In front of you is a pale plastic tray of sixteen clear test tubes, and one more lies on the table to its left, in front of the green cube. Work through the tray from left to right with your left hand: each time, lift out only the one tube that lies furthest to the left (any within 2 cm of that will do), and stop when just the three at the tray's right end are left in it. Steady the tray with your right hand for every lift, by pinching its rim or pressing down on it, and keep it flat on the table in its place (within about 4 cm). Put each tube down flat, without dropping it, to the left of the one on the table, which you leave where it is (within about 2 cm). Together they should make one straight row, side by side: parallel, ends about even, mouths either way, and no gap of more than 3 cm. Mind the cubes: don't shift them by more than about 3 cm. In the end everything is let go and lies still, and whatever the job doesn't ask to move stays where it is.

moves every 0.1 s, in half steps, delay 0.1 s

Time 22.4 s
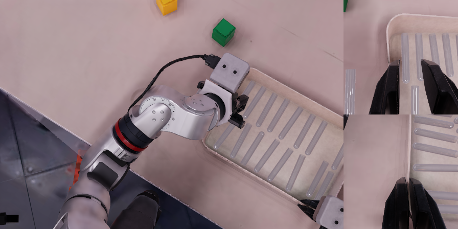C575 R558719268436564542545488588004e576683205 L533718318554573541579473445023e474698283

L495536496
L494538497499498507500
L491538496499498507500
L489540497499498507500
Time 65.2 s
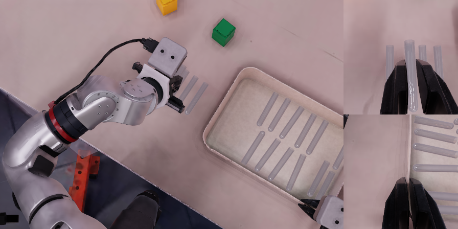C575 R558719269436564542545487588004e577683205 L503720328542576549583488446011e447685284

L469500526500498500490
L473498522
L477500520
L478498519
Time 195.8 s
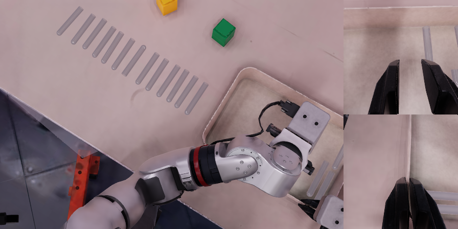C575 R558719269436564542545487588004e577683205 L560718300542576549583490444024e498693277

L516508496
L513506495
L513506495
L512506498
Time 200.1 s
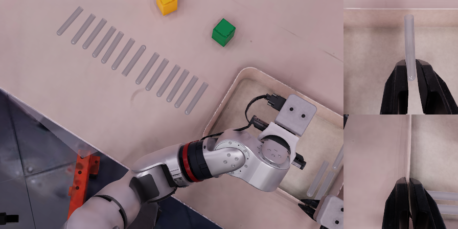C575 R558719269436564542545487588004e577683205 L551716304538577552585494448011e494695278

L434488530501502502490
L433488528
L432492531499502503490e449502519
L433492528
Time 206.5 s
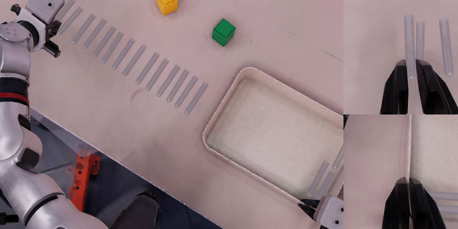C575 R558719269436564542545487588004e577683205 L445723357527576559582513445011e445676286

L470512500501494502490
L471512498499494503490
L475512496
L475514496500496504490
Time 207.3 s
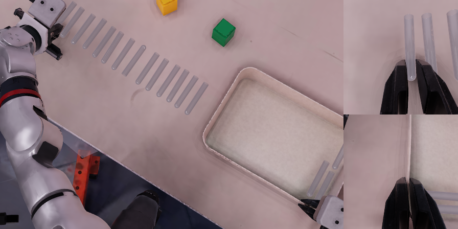C575 R558719269436564542545487588004e577683205 L444728358527575560582514445011e451678290

L476504493497494504490
L477504492497496504490
L477504492497496502490
L477504492497496502490
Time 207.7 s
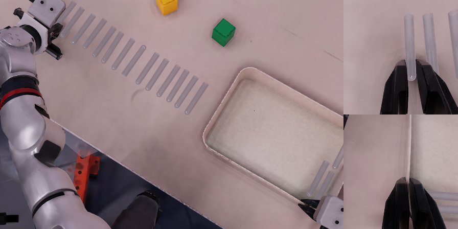C575 R558719269436564542545487588004e577683205 L444728359527575561582515445011e452678290

L478504494497494502490
L478504494497494502490
L478504494497494502490
L478504494497494502490
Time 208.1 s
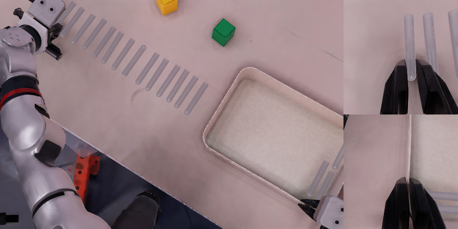C575 R558719269436564542545487588004e577683205 L444728358527575560582515445011e452678290

L478504494497494502490
L481504495
L484504495
L486504496
L489502497
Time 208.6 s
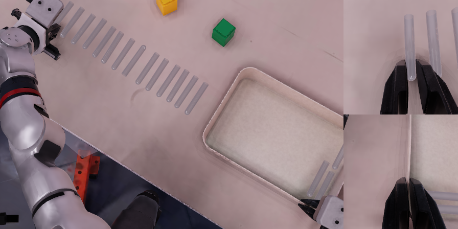C575 R558719269436564542545487588004e577683205 L443728358526575561583514446011e452678290

L489502497
L489504497
L489502497
L491502496
L491504496
L491504496
L491502496
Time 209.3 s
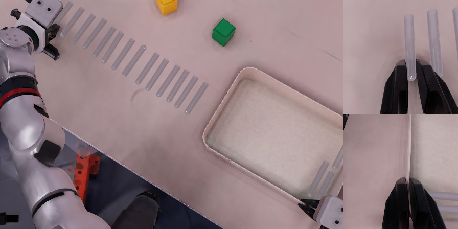C575 R558719269436564542545487588004e577683205 L443728358526575561583514447011e452678290

L491504496
L491504496
R500500500500500500525 L491504496498498501514
R500500500500500500525 L491504496498498501505
R500500500500500500517 L493504495
L494504494
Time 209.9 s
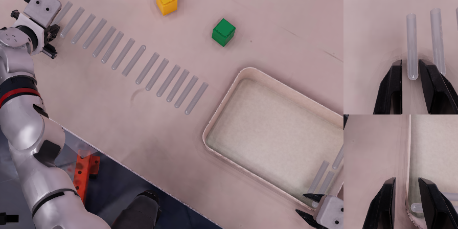C575 R558719269436564542545487588026e577683205 L442728358525575561584515447017e452677290

L494504494
L495504496
L493504495
L492480498496502500500
L494478494498500501500
L496456497
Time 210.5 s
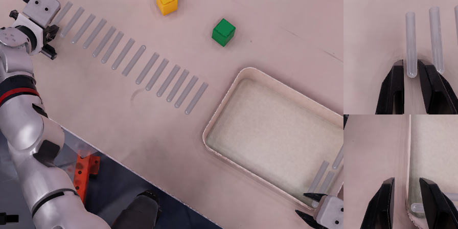C575 R558719269436564542545487588028e577683205 L441727358525576560584513447016e451677290

R503474498 L504454500e442488466
R507450496 L519444505505502497500
R504454495 L533464514506504490500
R508458489 L510468506506500494500
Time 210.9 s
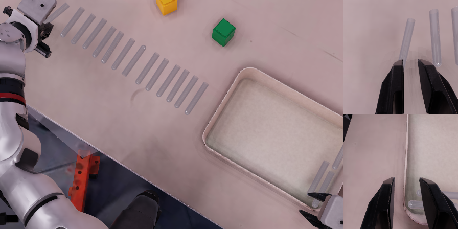C575 R559714268437565542545487588028e577680204 L440722356523578558583515447016e444675286

R512462484 L508470502509500495500
R517460481 L509468500509502495500
R508476489 L512472505508502493500
R508486486 L510472506508502493500
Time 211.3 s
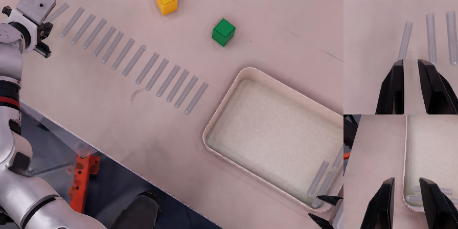C575 R561708266436564543545486588028e578676202 L441720356524577559583515447016e441674284

R510494481 L505476504507500496500
R513494479e501476486 L506474503509502495500
R514494483e500474488 L505476504509500495500
R514496483 L506476506507500496500
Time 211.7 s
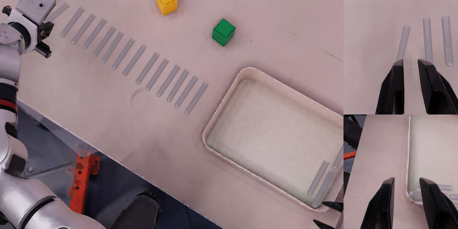C575 R562706263436564542545486588028e578674200 L442718355525576560583515447016e440673283

R510498485 L506474506507500496500
R512498484 L503476505507500496500
R512496489 L503476505507500496500
R510498492 L503480505507500496500
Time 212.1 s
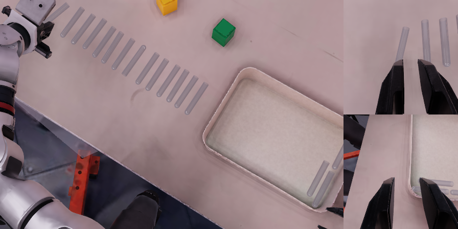C575 R563705261436564542544487589028e578671199 L442717355526575561583515447016e439673282

R507500496 L501480506505500497500
R507502496 L501482506505500497500
R505502497 L500482509
R505502497 L499484507
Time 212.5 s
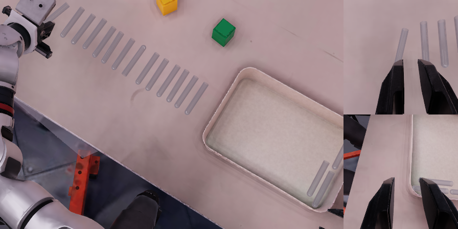C575 R564705261435564542544486589028e578671198 L442717355526575561583514447016e438673281

R505502497 L499484507
R505502497 L498486505
R505502497 L498486505
R505502497 L498486505
R507502496 L498486505
R507502496 L498486505
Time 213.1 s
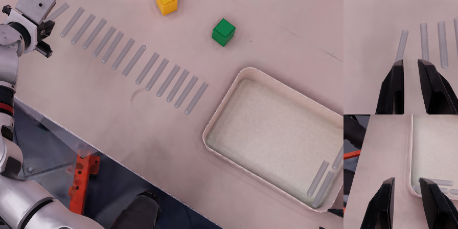C575 R564705261436564542544486589028e578671198 L443716355526574562584514447016e438672282

R503502498 L498486505
L500488504
L499492503
R503502498 L501494502
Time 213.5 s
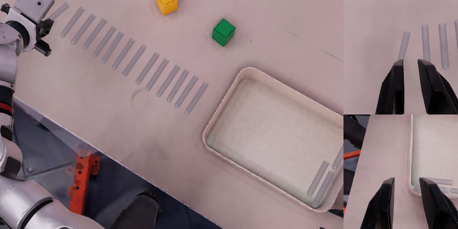C575 R564705261436564542545486588028e578671198 L442715355526574562584515447016e438672282

R503502498 L501496502
L501496502
L501496502
L501496502
L501496502
hold
L501496502
hold
L501496502
L498506505505504509512
L499516510506506519512
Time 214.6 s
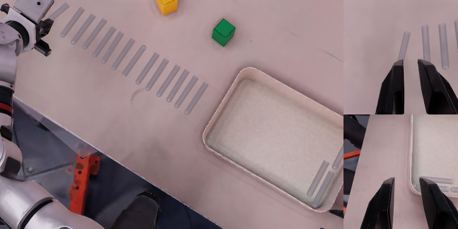C575 R564705260436564542545487588028e578671198 L442715355526573563584515447018e438672282

L498526513507508526508
L497534511507508528500
L495534512506508524500
L490532510504506520500
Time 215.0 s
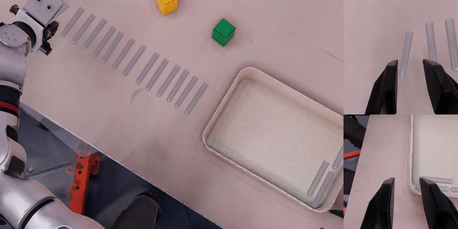C575 R564705260436564542545487588028e578671198 L442719357520573565579527445028e440674282

L489530509502504515500
L488526507502502512500
L490520503501502511500
L494518501501502506500
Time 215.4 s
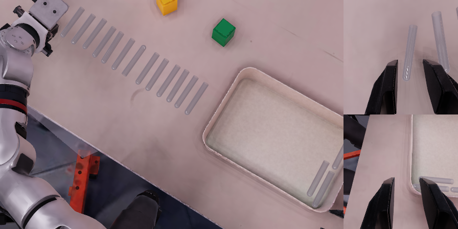C575 R564705260436564542545487588028e578671198 L441723359515574566576534444028e442677284

L495516503
L497518504
L497516502
L496516500
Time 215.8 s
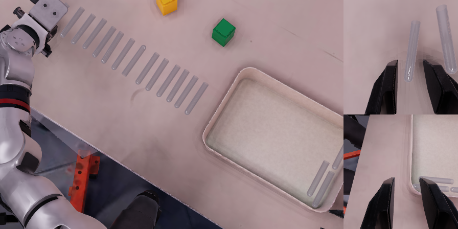C575 R564705260436564542545487588028e578671198 L440725360515573567575536445028e444678285

L498512501
L502508499
L502506499
L503504498
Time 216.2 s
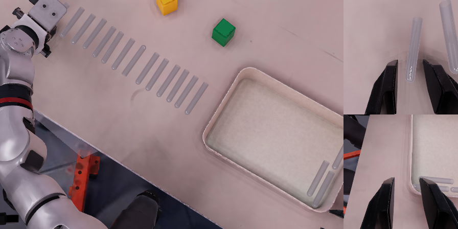C575 R564705260436564542545487588028e578671198 L439726360514573567575536445028e445679286

L501504497
L503504498
L503504498
L501504497
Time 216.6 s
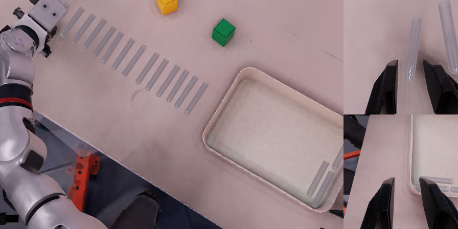C575 R564705260436564542545487588028e578671198 L439726360514573567575536444028e445679286

L502504499
L501504497
L501504497
L503504498
L501504497
L501504497
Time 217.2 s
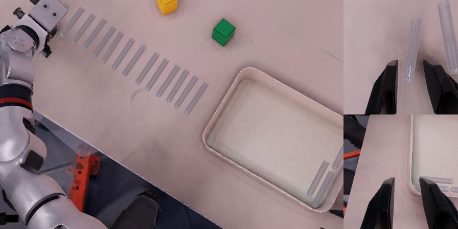C575 R564705260436564542545487588028e578671198 L439726360514573567575536444028e445679285

L501508497499500503491
L499512498499500503491
L499514498498500501494
L502512499
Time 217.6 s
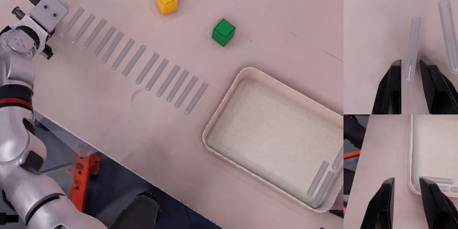C575 R564705260436564542545487588028e578671198 L439727360514573567575537445020e445679285

L503512496497502502481
L502512495497502502481
L504510495497502502487
L504510495497502502487
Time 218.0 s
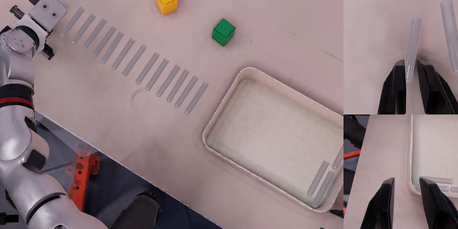C575 R564705260436564542545487588028e578671198 L439727360514572567575536445014e446679286

L504510495497502502487
L506498494
L510488492
L511482491498498501490
L515476494499492498490
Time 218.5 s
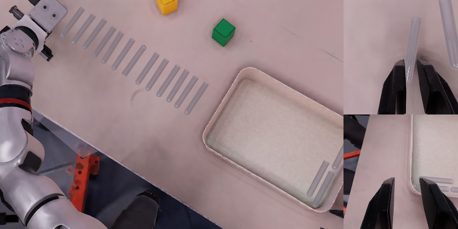C575 R564705260436564542545487588028e578671198 L438726359513574566574537444014e444678285

L525486500501488497490
L531496503501486497490
L531504503499486498490
L521512500499492498490
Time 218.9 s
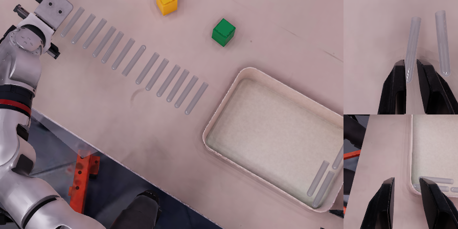C575 R564705260436564542545487588028e578671198 L441724359508574567578538450014e442677283

L514514501
L507514501
L503516501
L501516502
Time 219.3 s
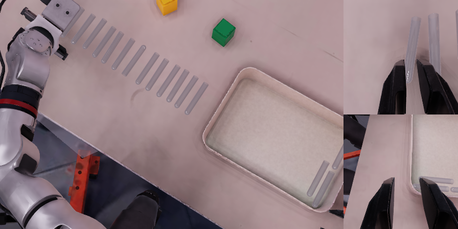C575 R564705260436564542545487588028e578671198 L444726359507574567580537452014e443679284

L503518501
L503510501
L503508498
L503508496
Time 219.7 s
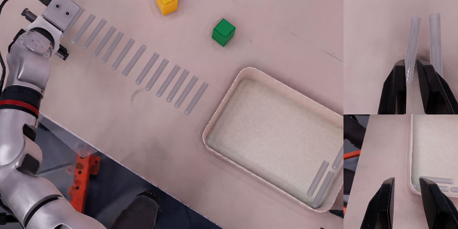C575 R564705260436564542545487588028e578671198 L444727360507573568580536453014e443679284

L503508496
L503510496
L503508496
L503508496
L503510496
L503508496
L503508496
L503510496
L503510496
L503510496
L503500496496494497490
L501490497496488493490
L503490496490478487490
L506490499490472483490
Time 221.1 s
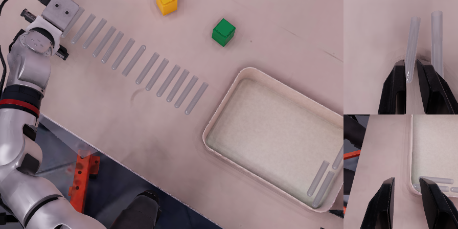C575 R564705260436564542545487588028e578671198 L443727359505574567582535455013e444679284

L505498502493480488490
L501512497496488493490
L499512498
L503508501
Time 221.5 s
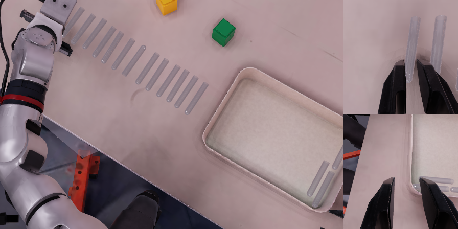C575 R564705260436564542545487588028e578671198 L443727359502576565589528463013e445679286

L503506501
L504506500
L503506498
L503506498
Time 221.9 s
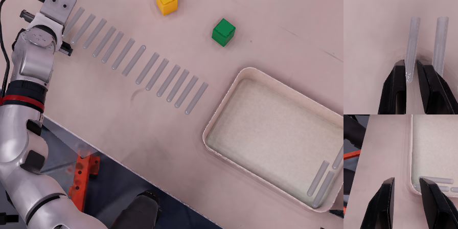C575 R564705260436564542545487588028e578671198 L443727359502576566589529464013e445679286

L503506498
L505506497
L505506497
L505506497
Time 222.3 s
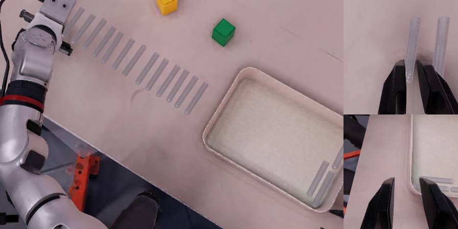C575 R564705260436564542545487588028e578671198 L443727359502575566589529464013e446679286

L505506497
L505506497
L505506497
L505506497
L505506497
L504504495497502499514
L505504497497502499508
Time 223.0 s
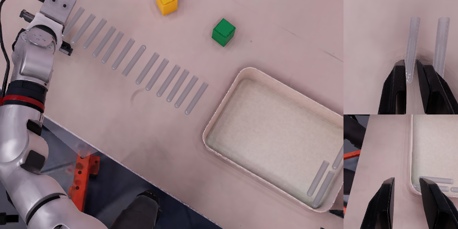C575 R564705260436564542545487588028e578671198 L443727360502575566589529465013e446679286

L503504498497502499505
L503504498
L502504499
hold
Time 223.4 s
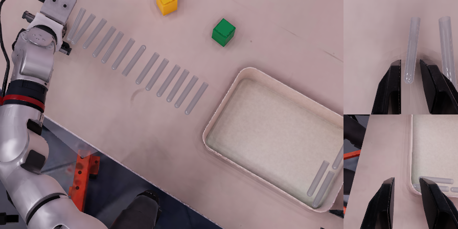C575 R564705260436564542545487588028e578671198 L443727359503576565589528464021e446679286

L503494498
L504486500
L506478499
L503470501
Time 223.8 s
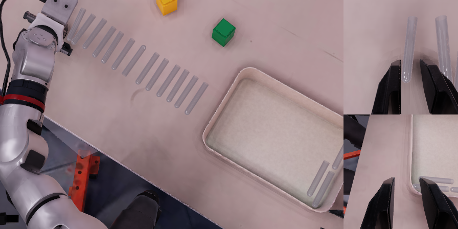C575 R564705260436564542545487588028e578671198 L444727358503577564589527463020e445679286

L508456502
L509452500
L508442489
L504436479
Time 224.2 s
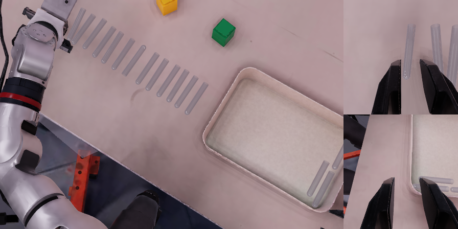C575 R564705260436564542545487588028e578671198 L445721358503577563589527463020e443676285

L506450485
L511468499
L506484506
L498486505
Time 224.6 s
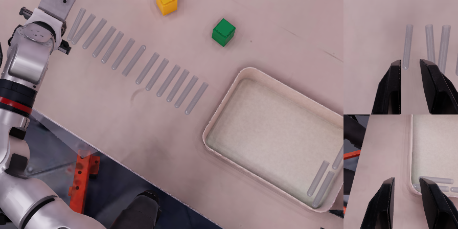C575 R564705260436564542545487588028e578671198 L446716355503578563589527463020e440673283

L499486507
L499486507
L498486505
L498486505
L499486507
L497488506
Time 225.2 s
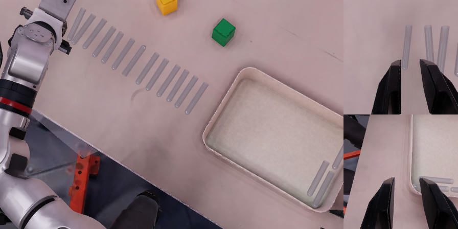C575 R564705260436564542545487588028e578671198 L446716355503578563589527462020e441673283

L497488506
L497488506
L497488506
L513504511500498491500
L529520518496498481500
L535530522494496476500
L525530520494496481500
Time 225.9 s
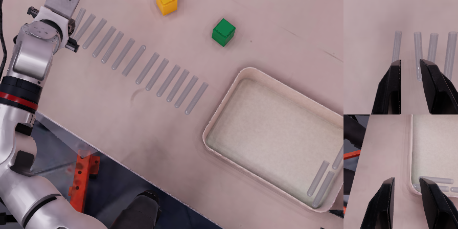C575 R564705260436564542545487588028e578671198 L451718356510579561591518462020e443675285

L516522516495496487500
L502522508499498494500
L493520504
L493512504
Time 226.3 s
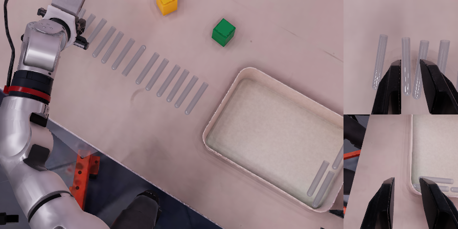C575 R564705260436564542545487588028e578671198 L454724358516580558593508464020e448677288

L494508506
L495512503
L494516501
L493516499
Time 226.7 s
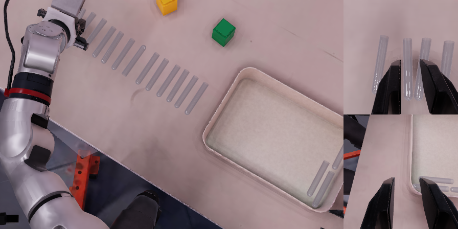C575 R564705260436564542545487588028e578671198 L454725359517578560593509463020e448678288

L493522495
L492528493496498505500
L493526492495498503500
L494524490493498504500
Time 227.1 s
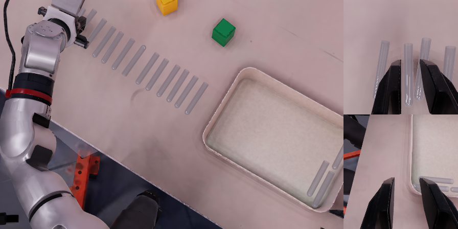C575 R564705260436564542545487588028e578671198 L455725361518576563592509463020e449678288

L492524486491498505500
L492524486491500505500
L494524485491500505500
L492524486491500505500
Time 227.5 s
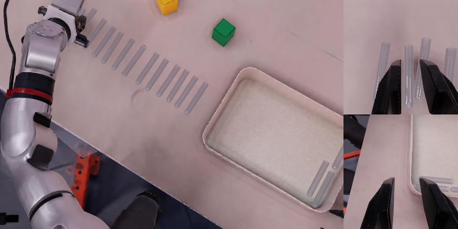C575 R564705260436564542545487588028e578671198 L455725361518576563593509463020e449678288

L494524485491498505500
L491524484491498505500
L494524485491498505500
L491524484491498505500
L491526484491498505500
L491524484491498505500
L491524484491498505500
L489524481491498505500
L489522476491498505500
L487520473490498503500
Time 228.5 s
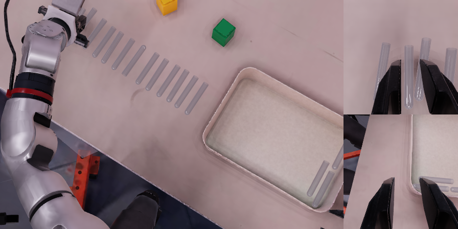C575 R564705260436564542545487588028e578671198 L455725361517575563592510463020e449679288

L484520472490496503500
L487520473490496503500
L489518476490498503500
L490520478489498501500
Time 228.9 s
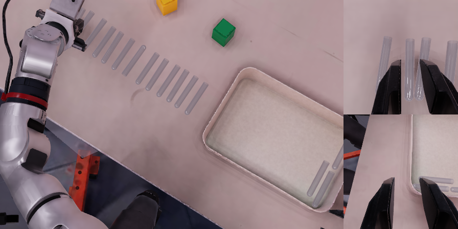C575 R564705260436564542545487588028e578671198 L453725359516576563592511463020e446679286

L490520483491498500500
L491520484492498502500
L491520484492498502500
L491520484492498502500
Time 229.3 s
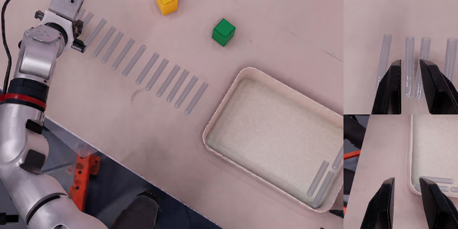C575 R564705260436564542545487588028e578671198 L453725358516576563592511463020e446679286

L491520484492498502500
L491520484492498502500
L491520484492498502500
L491520484490498503500
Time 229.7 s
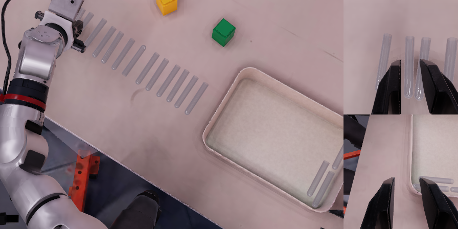C575 R564705260436564542545487588028e578671198 L453725358517576563592511463020e445679286

L491520484490498503500
L490520485490498503500
L490520487492498502500
L492520486492498502500
